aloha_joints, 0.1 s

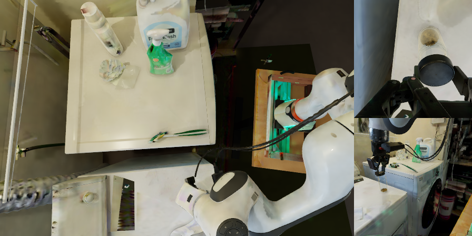R joints 31 17 10 -103 -14 130 27, 526 423 126, 18 1 -98, -36 93 -5, 50. Camera 598 254 836, 2 -17 -99, -99 -13 0
[0.550, 0.290, 0.172, -1.803, -0.244, 2.265, 0.473, 0.57]

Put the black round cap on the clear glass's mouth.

[0.552, 0.303, 0.171, -1.803, -0.248, 2.270, 0.478, 0.11]
